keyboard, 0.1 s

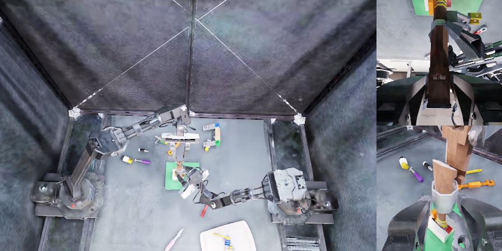R -7 1142 319, -67 28 68, 71 0 70, 30. L -7 1058 340, -2 69 -72, 100 2 0, 24. Camera 1256, 2 90 42, 100 -3 0

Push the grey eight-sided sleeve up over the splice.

R> x7 L> x24
